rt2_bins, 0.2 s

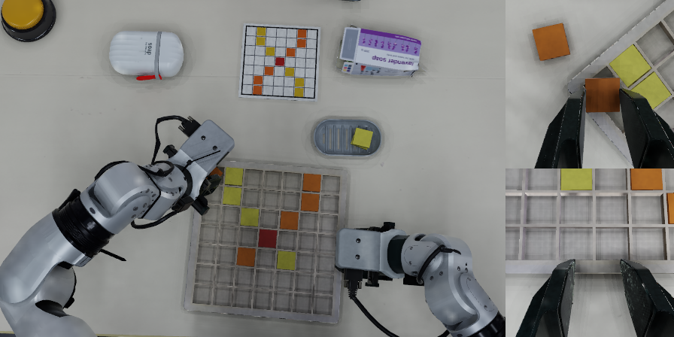R 173 -109 18, 5 60 -80, 100 -9 0, 34. L 289 82 31, 28 -33 -90, -70 -71 4, 24. Camera 141 3 864, 18 2 -98, -1 -100 -2

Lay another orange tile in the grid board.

0 128 128 128 128 128 128 150 91 125 128 122 128 73 211
